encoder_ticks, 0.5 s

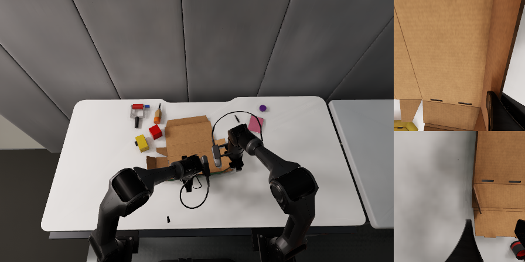R joints 24 110 -75 -3 59 -74, 326 -147 110, -1 0 -100, 99 16 -1, 56. L joints -50 117 -73 22 52 16, 273 50 51, 14 17 -98, -97 -16 -16, 2. Camera -46 5 1025, 49 -1 -87, 0 -100 1
2323,3296,1198,2015,2722,1209,56,1476,3374,1218,2296,2643,2228,2

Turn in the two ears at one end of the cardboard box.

2323,3296,1198,2015,2722,1209,56,1536,3410,1143,2174,2716,2380,1
